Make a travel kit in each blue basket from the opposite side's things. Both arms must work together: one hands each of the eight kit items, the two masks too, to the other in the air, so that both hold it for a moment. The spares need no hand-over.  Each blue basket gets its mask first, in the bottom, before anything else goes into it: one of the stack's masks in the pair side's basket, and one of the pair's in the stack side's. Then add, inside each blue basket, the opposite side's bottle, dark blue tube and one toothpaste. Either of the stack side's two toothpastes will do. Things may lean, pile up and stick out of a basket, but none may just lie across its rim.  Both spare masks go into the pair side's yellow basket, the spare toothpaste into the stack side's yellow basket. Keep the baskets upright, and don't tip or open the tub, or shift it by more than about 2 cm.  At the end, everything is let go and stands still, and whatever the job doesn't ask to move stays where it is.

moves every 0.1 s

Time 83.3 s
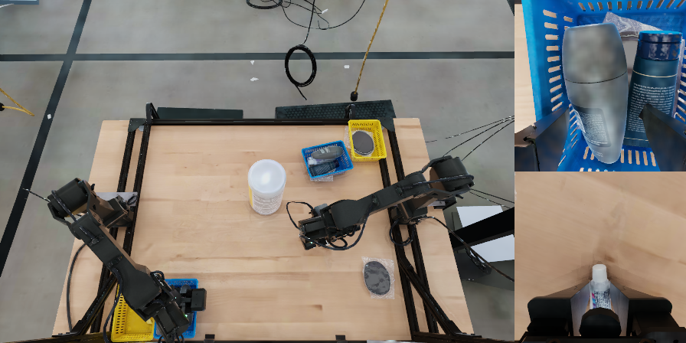C566 R553750302499600500406500465023 L445741252515599491401515496051

hold
hold
hold
R501498500 L499493500
R501494500 L498486501
R493485499501495505490 L511474502496496496500
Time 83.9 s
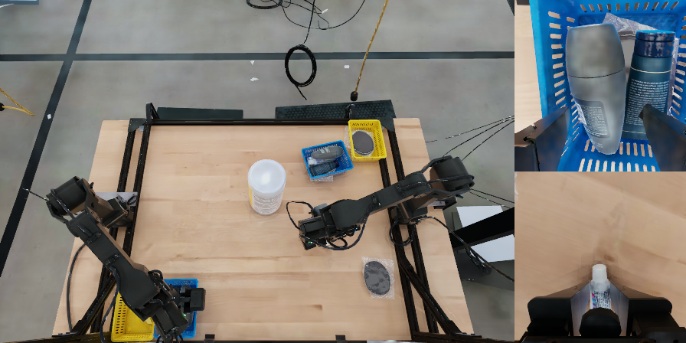C566 R553748302499600500407499464023 L445737252515598491401515496051

R484476498502490510490 L523467504493492492500
R474476496504480520490 L539470509486484485500
R466479493506474527490 L547476513482479481500
R467482492509472530490 L547482515479476480500
R470483492511473531490 L542482515478476480500
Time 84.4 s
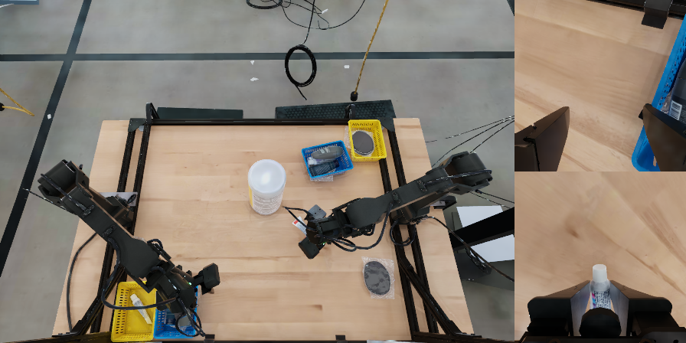C566 R541739300466594501428474435023 L463726256543587478413534465051

R472483492514475532490 L537484515478477480500
R473482491515477533490 L536484516478477480500
R475481490516480532490 L534484517477478480500
R477480490517483532490 L533484518477479480500
R479479489517487531490 L532484519476480480500
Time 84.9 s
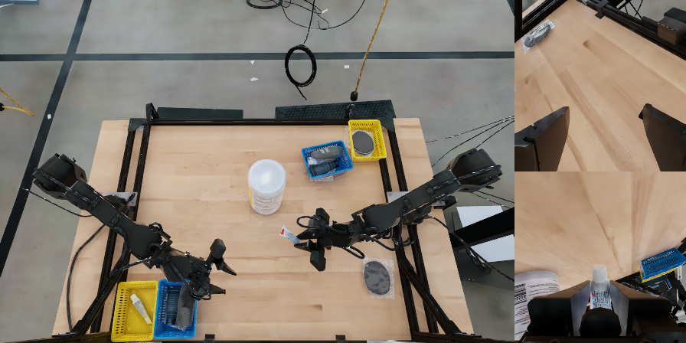C566 R527731295421562497478467408023 L482718264580555475450538422051

R481479489517490530490 L531484520476480480500
R483479488516494528490 L531483523476481480500
R484478486515496527490 L531482525477482480500
R484475485514499525490 L533481528478484481500
R484473483513501525490 L534480529479486481500
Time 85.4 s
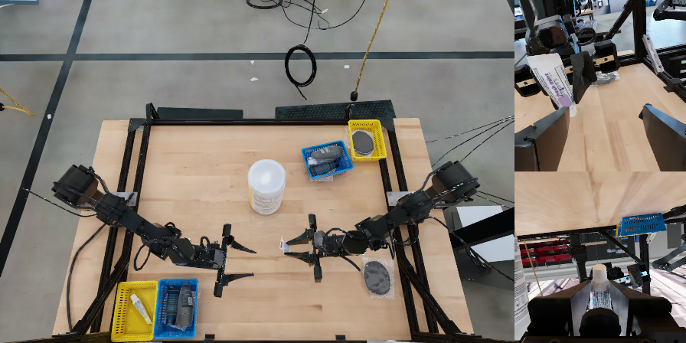C566 R517719287401514497502491400023 L500708277599511494492510401051

R486477485510502518490 L527485522485491487500
R489482489506502512490 L518489514491495492500
R493491495503501505490 L509494505496498496500
R498497498 L503500501
hold
